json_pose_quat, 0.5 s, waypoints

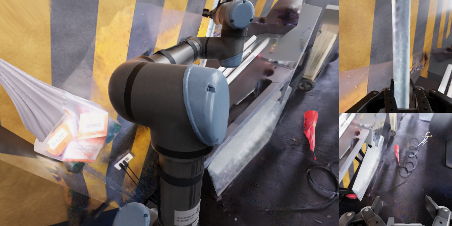R 376 -311 396, 46 -2 -89, 1 -100 3, 88. L 831 322 368, 74 56 -37, 43 -82 -38, 31. Camera 72 8 736, 44 48 -76, 49 -84 -24
{"right": {"position": [0.376, -0.311, 0.396], "rotation": [0.012, 0.971, 0.009, 0.238], "gripper": 0.088}, "left": {"position": [0.831, 0.322, 0.368], "rotation": [0.284, -0.821, -0.094, -0.485], "gripper": 0.031}}

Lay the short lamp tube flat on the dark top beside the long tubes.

{"left": {"position": [0.751, 0.231, 0.249], "rotation": [0.231, -0.931, 0.051, -0.277], "gripper": 0.000}}
